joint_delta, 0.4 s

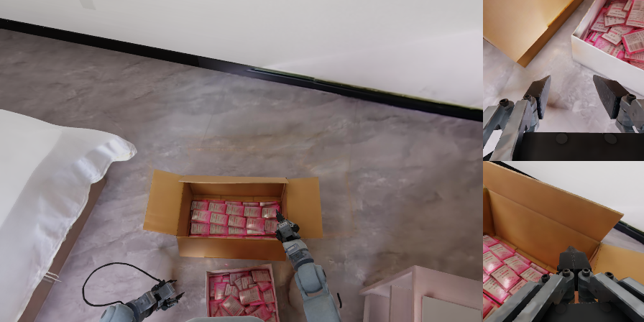R joints -78 72 22 104 -6 -10 -10, 523 -163 298, 91 28 -30, 37 -88 30, 0. L joints 108 -49 -38 -118 1 18 37, 265 227 200, 43 -45 -78, -81 -58 -10, 52. Camera 79 -37 1525, 48 1 -88, -2 -100 -2

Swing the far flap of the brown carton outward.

R757458358396383339414500 L382575663455628617542484
